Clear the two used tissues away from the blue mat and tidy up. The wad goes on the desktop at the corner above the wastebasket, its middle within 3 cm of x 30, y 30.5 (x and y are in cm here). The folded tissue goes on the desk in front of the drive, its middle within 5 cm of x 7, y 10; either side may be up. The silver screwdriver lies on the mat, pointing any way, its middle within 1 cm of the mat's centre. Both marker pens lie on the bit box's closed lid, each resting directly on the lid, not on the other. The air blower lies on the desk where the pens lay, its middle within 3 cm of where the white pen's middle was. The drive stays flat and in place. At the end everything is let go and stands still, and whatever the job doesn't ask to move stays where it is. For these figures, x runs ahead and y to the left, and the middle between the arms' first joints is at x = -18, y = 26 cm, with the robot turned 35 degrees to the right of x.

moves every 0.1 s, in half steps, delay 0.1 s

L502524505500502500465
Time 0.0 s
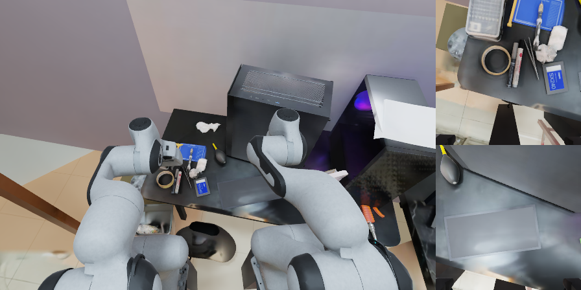C555 R552716379498600500600502505079e559631264 L438717371501600500600499505079e444630257

L505550509500504500465
L506572514500504500481
L507574517500504500500
L507568517500506500508
L508570515
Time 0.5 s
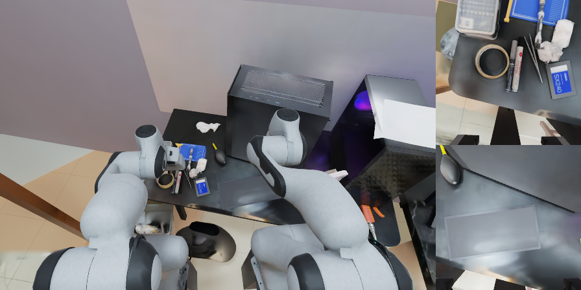C555 R552716379498600500600502505079e559631264 L439731373500600500600500502045e443627267

L508572515502506501500
L508572515
L506572514500506500500
L505570513
L506570514500506500500
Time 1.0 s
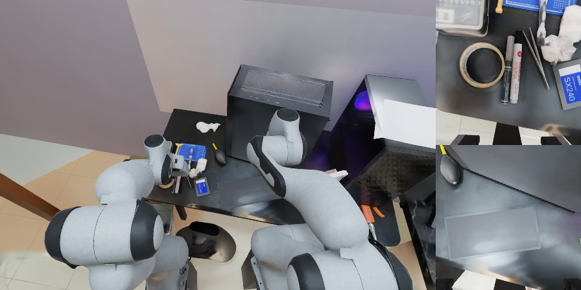C555 R552716379498600500600502505079e559631264 L441749376500600500600500497044e443624286

L505572512
L505570509502504501500
L501560507
L502536505
L500528504
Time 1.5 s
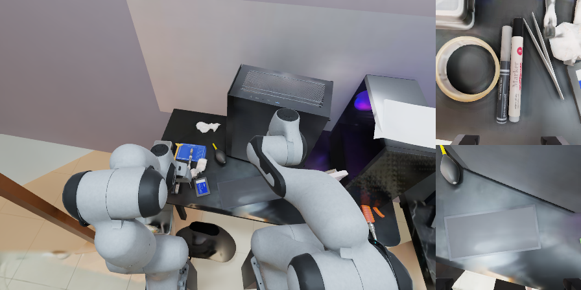C555 R552716379498600500600502505079e559631264 L442766378500600500600500494044e442626306

L501528503
L499534502
L499528502
L498518504
L499510502
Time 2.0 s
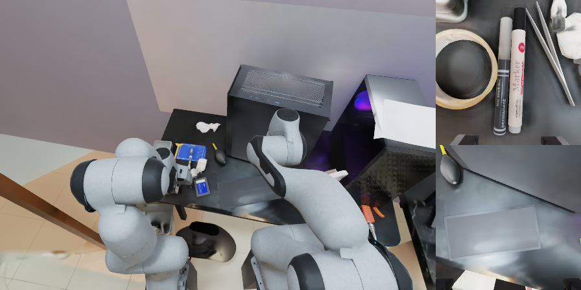C555 R552716379498600500600502505079e559631264 L442772379500600500600500494044e442629315

L497512501
L497514501
L497518501
L499518502
L499510502
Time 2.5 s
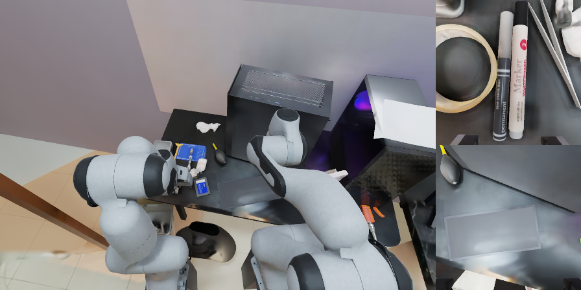C555 R552716379498600500600502505079e559631264 L442776378500600500600500494044e441630318

hold
hold
hold
hold
L502520501
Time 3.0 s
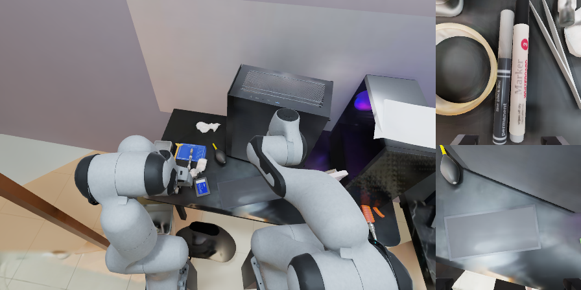C555 R552716379498600500600502505079e559631264 L442776379500600500600500494044e441631320

L502536501
L502544501
L501534503
L501516503
L501514503
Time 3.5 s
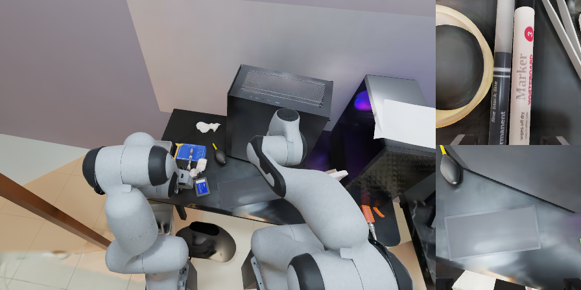C555 R552716379498600500600502505079e559631264 L442784379500600500600500494044e441635328

L502514501
L500518500
L502516501
L499516502
L501516503
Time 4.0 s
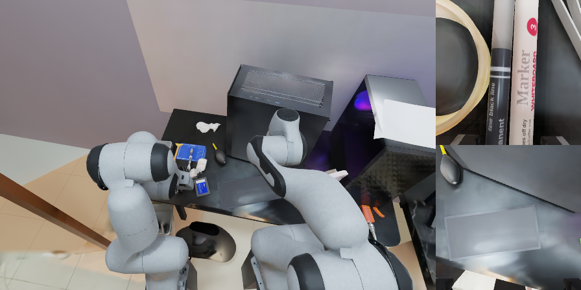C555 R552716379498600500600502505079e559631264 L442787379500600500600500494044e441637332

L499510502
hold
hold
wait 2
L501498498500502500495
L501500498500502500495
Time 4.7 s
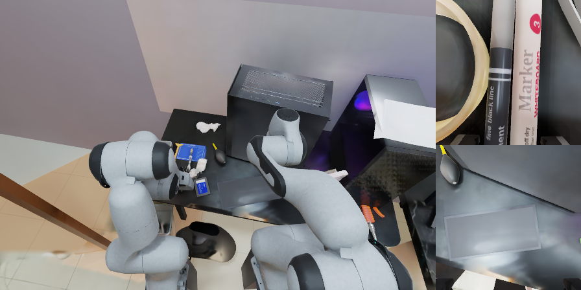C555 R552716379498600500600502505079e559631264 L442789379500600500600500493042e441639334

L501500498500500500494
L500500500500500500494
L500500500500500500495
L500500500500500500494
L500500500500500500495
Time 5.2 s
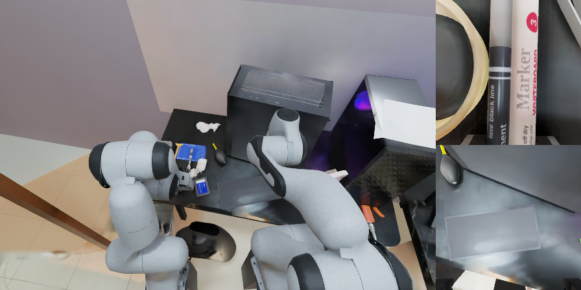C555 R552716379498600500600502505079e559631264 L442789379500600500600500493032e441638334

L500500500500500500495
L500474500500500500507
L500446500
L489416517
L478410531
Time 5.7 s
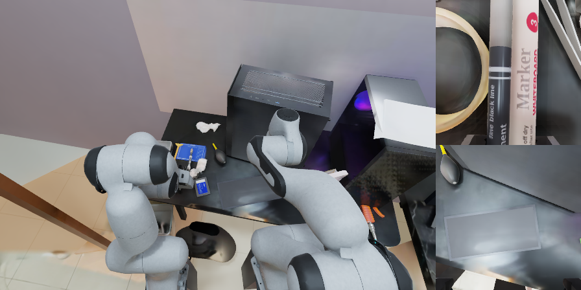C555 R552716379498600500600502505079e559631264 L442782380500600501600500493031e441635328

L464448551
L461486557
L462510559
L474506539
L476496539
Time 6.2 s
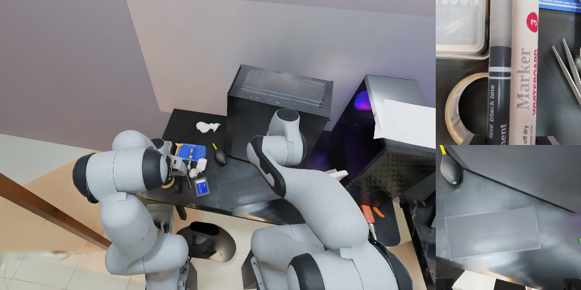C555 R552716379498600500600502505079e559631264 L433773392500600501600500493031e439632323

L470498548
L456502565
L470506543
L477504538
L474500543
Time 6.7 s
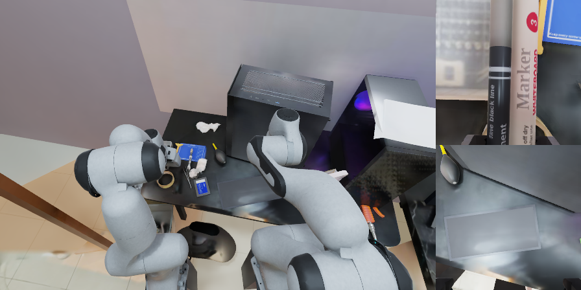C555 R552716379498600500600502505079e559631264 L426773404500600501600500493031e436636329

L463500557
L472504539
L484510528
L487512522
L483514525
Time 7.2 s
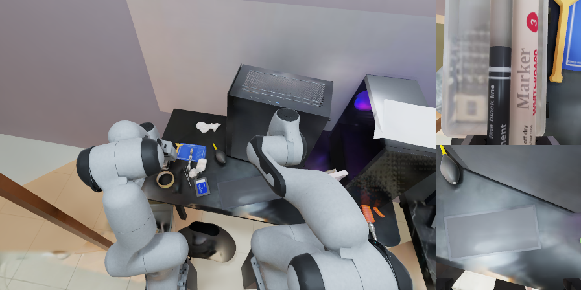C555 R552716379498600500600502505079e559631264 L420773413500600501600500493031e434639334

L484512519
L488508514
L493504510
L497510505
L498514504
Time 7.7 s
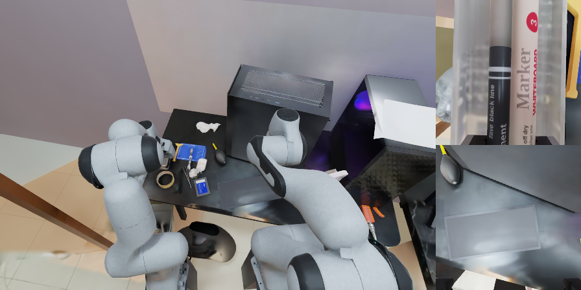C555 R552716379498600500600502505079e559631264 L417775417500600500600500493031e432642338

L496518503
L497516505
L497510501
L497504501
hold
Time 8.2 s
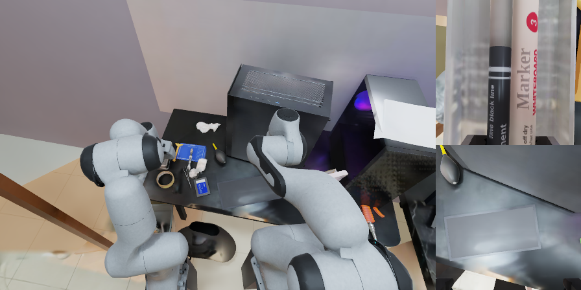C555 R552716379498600500600502505079e559631264 L417778417500600500600500493031e432643340

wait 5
L502500501500500500514
L502500501500500500511
L500500500500500500507
hold
hold
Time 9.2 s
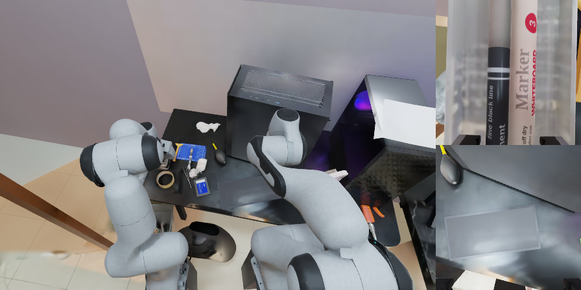C555 R552716379498600500600502505079e559631264 L417778418500600500600500493041e432643340

hold
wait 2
L502476501
L504450500
L534450503
L561474503
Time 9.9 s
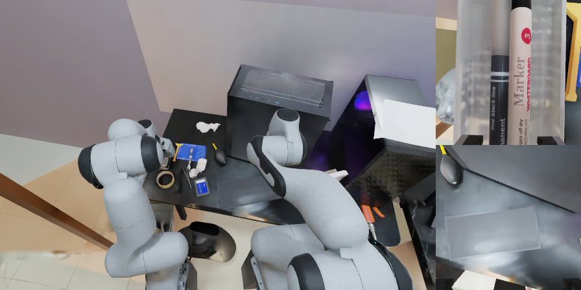C555 R552716379498600500600502505079e559631264 L418772418500600501600500493039e433641337

L572500507
L564506507
L558504509
L567510509
L543508508
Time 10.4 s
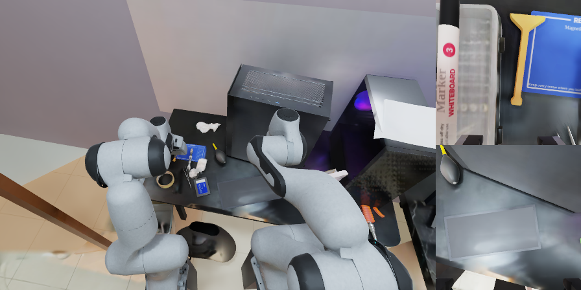C555 R552716379498600500600502505079e559631264 L435772420500600500600500493039e438640336

L538508508
L543508508
L563510509
L544508506
L521504506
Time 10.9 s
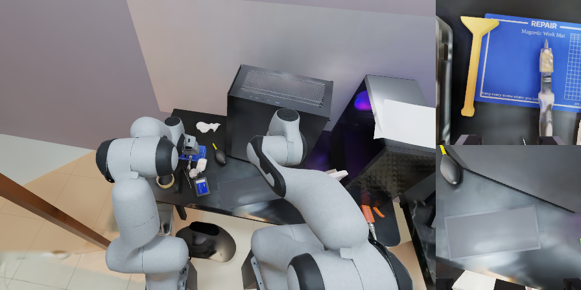C555 R552716379498600500600502505079e559631264 L449774422500600500600500493039e443642339

L518504504
L529506505
L527504504
L515502505
L508502502
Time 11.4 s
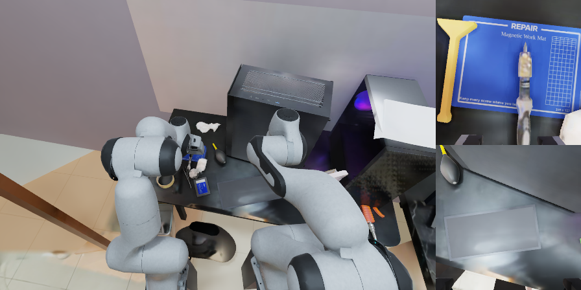C555 R552716379498600500600502505079e559631264 L455775423500600500600500493039e445643340

L510502503
L513502502
L514502503
L514504503
L507502504
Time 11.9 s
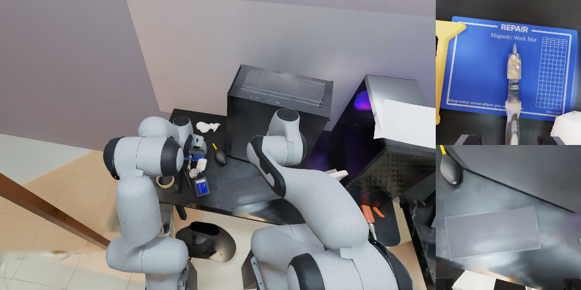C555 R552716379498600500600502505079e559631264 L458776423500600500600500493039e446644341

hold
hold
hold
L498518499500500500496
L500534500
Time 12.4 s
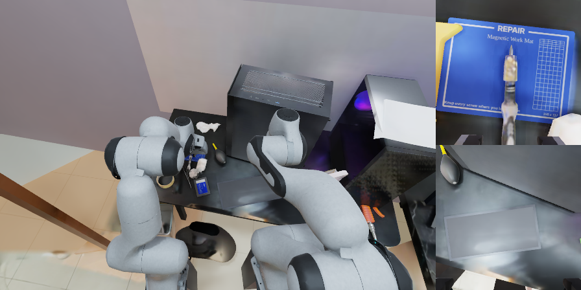C555 R552716379498600500600502505079e559631264 L459776423500600500600500493039e447644342

L501540503
L500530504
L500514504
L499512502
L501516503
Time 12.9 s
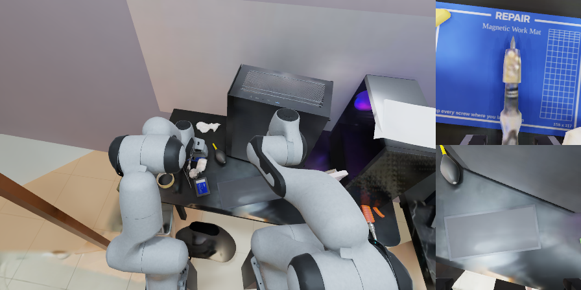C555 R552716379498600500600502505079e559631264 L459783423500600500600500493033e447648346

L501516503
L501516503
L499514502
L500514500
L501508503
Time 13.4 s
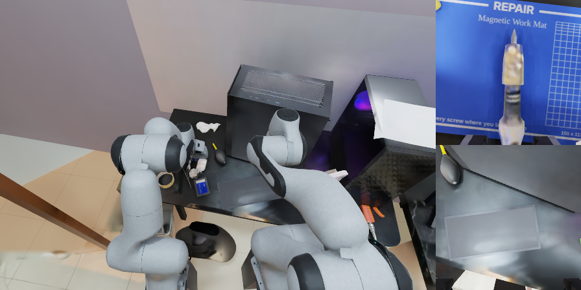C555 R552716379498600500600502505079e559631264 L459787423500600500600500493033e447650348

hold
hold
hold
hold
L500500500500500500474
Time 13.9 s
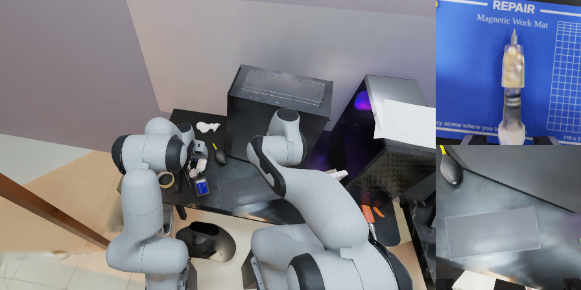C555 R552716379498600500600502505079e559631264 L459788424500600500600500493033e447651348

L500500500500500500474
L500500500500500500486
L500500500500500500494
L500500500500500500494
L500500500500500500494
L499482506
L500466513
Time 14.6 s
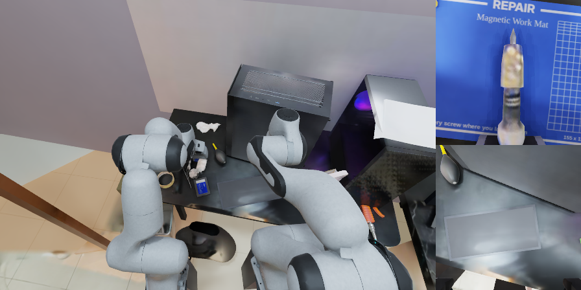C555 R552716379498600500600502505079e559631264 L459788424500600500600500493014e447651348

L499468533
L499486542
L500502545
L499504529
L499502520
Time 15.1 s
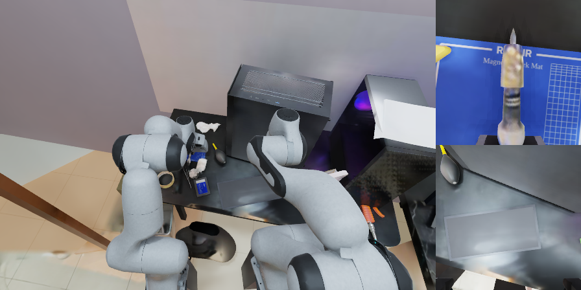C555 R552716379498600500600502505079e559631264 L459783432500600501600500493014e447652349

L499508515
L500514518
L499512515
L498506513
L498508508
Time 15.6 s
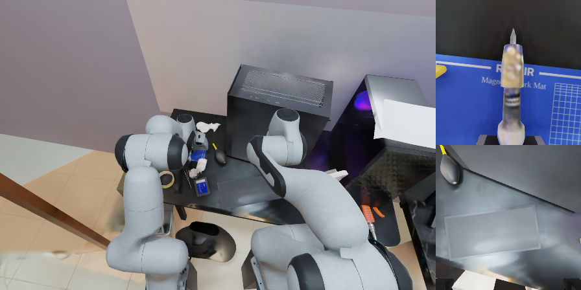C555 R552716379498600500600502505079e559631264 L459786436500600500600500493014e447655352

L500512504
L499514502
L499508502
hold
hold
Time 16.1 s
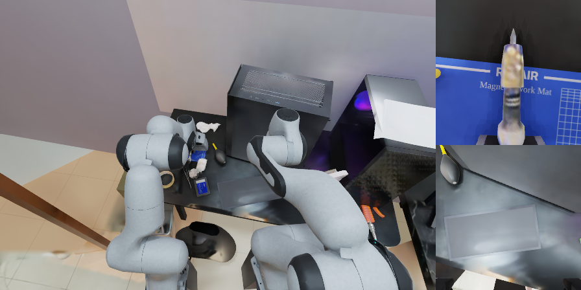C555 R552716379498600500600502505079e559631264 L459788436500600500600500493014e448657353

hold
L499500502500500500540
L499500502500500500540
L502500501500500500540
L503500499500500500533
L501500498500500500517
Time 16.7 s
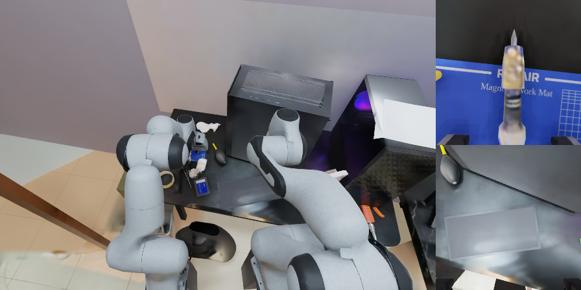C555 R552716379498600500600502505079e559631264 L459788437500600500600500493063e447657353

L501500498500500500508
hold
hold
hold
hold
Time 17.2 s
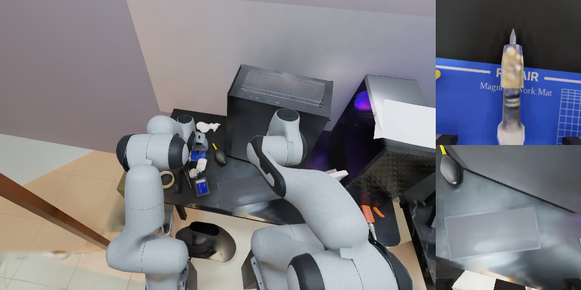C555 R552716379498600500600502505079e559631264 L459788437500600500600500493075e448656352

hold
L500472500
L500444500
L529424481505506498500
L559430462513512495500
L576468455517512497500
L565494463514508498500
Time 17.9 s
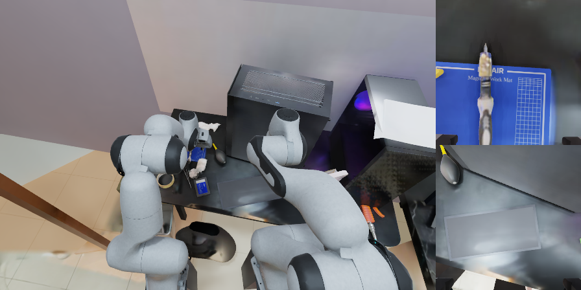C555 R552716379498600500600502505079e559631264 L467774433502600507599499488075e449648345

L560506474512508499500
L538500486509506500500
L543496485509506500500
L552496490512506499500
L565500485512508499500
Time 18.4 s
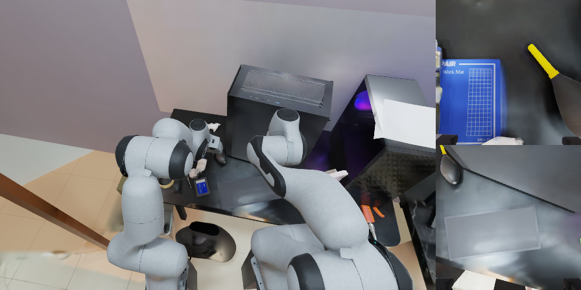C555 R552716379498600500600502505079e559631264 L481773427504599516598499481075e454645341

L546502489507506499500
L527500500504504500500
L523500503506504501500
L535502497506504501500
L530502497504502500500
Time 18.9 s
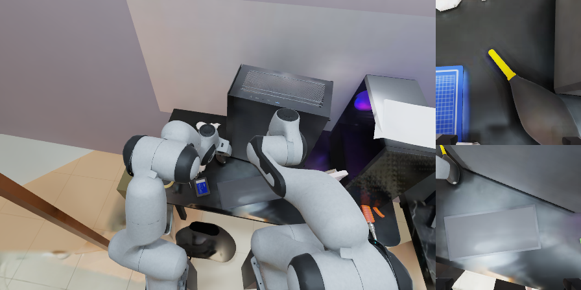C555 R552716379498600500600502505079e559631264 L492773425506597523597499476075e459645340

L515502501503502499500
L507500504
L511502501503502499500
L515502501
L515502501504502500500
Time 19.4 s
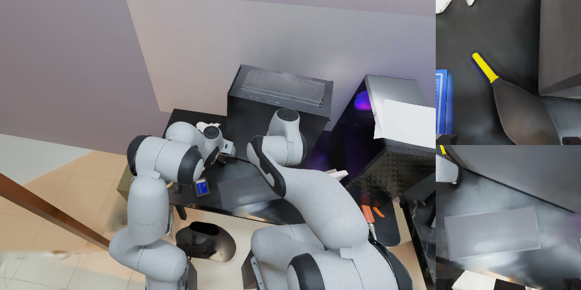C555 R552716379498600500600502505079e559631264 L497773424508597525597499474075e461645339

L515502501
L511502501
L504502500
L498502504
hold
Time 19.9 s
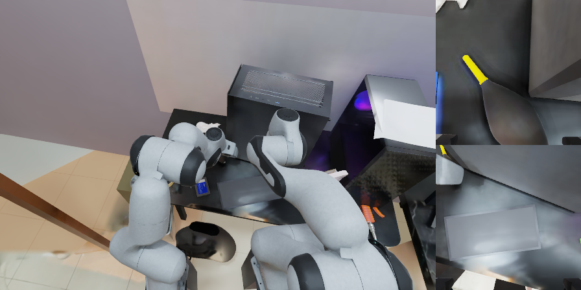C555 R552716379498600500600502505079e559631264 L499773424508596526597499474075e463646339

hold
hold
hold
hold
hold
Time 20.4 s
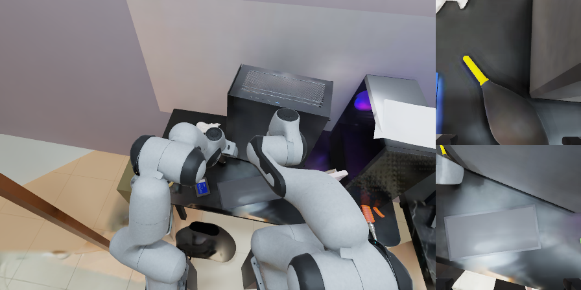C555 R552716379498600500600502505079e559631264 L499773424508596526596500474075e463646340

hold
L504520506
L507536508
L508542511500498500500
L507530508
L504514506
L502512505
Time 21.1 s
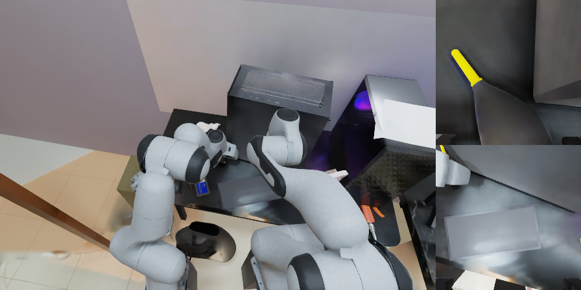C555 R552716379498600500600502505079e559631264 L500781426507596526597500474075e466651344

L502514505
L503516504
L503514504
L503512504
L502512505
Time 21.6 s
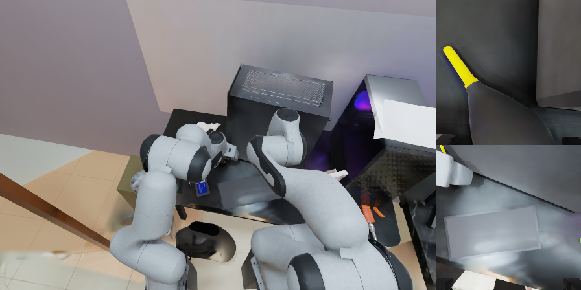C555 R552716379498600500600502505079e559631264 L501784427507596526597500475075e467654346

L503508504
L502504501
hold
hold
hold
L500500500502500501460
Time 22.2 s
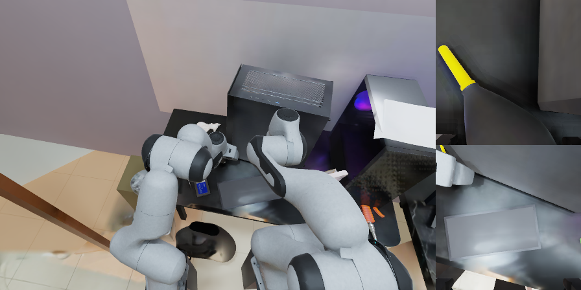C555 R552716379498600500600502505079e559631264 L501786428507596526597500474075e467655347

L500500500502500501460
L500500500500500500472
L500500500500500500491
L500500500500500500491
L500500500500500500491
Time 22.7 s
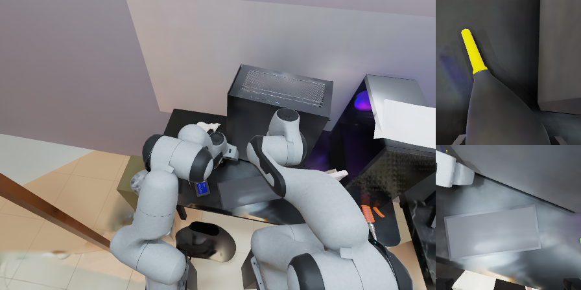C555 R552716379498600500600502505079e559631264 L501786428507596527597500475042e468655346

L497472492
L496446485
L477418464500496500490
L460414449498492499490
L445452444500490500490
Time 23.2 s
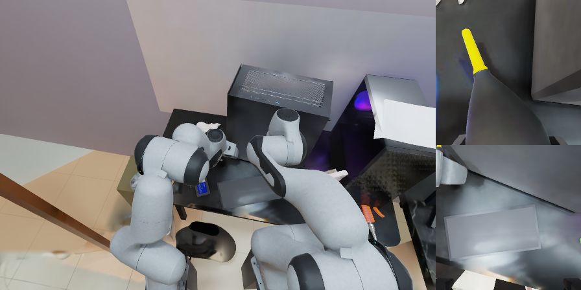C555 R552716379498600500600502505079e559631264 L499774423507596527597500476042e465647340

L443484449500492500490
L444506455500494500490
L464502469
L461492470502496501490
L455496464502494501490
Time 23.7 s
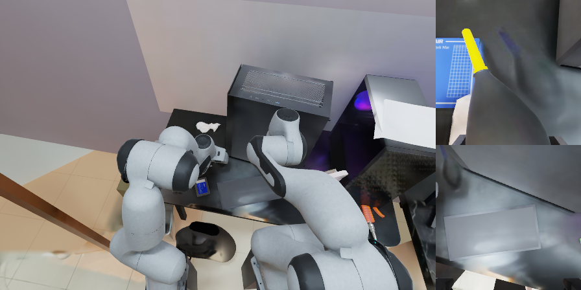C555 R552716379498600500600502505079e559631264 L486770412505596527598500482042e459638331

L442500451500494500490
L460498467
L462496472501496498490
L458498468501494498490
L442500451502494501490
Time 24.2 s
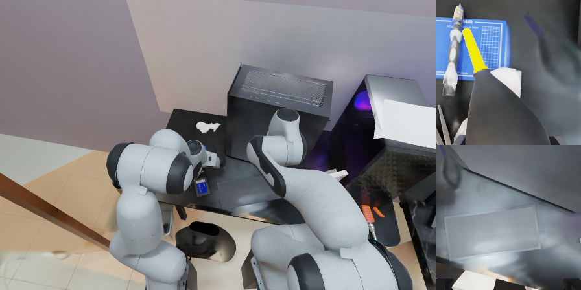C555 R552716379498600500600502505079e559631264 L474770403504596527599500487042e455635326

L458496468
L466498470500496500490
L459500466501494498490
L439498452501494498490
L459496466
